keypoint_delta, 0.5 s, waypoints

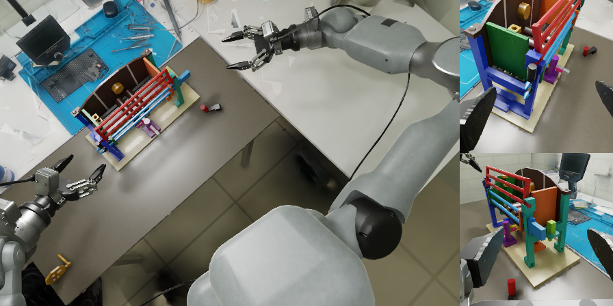R -9 861 509, -97 17 -16, -16 0 99, 80. L -347 865 217, 34 52 78, 94 -18 -29, 89. Camera 1074, 0 96 26, 100 0 0

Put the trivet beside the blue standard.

R500500500 L515581335402471583391485474
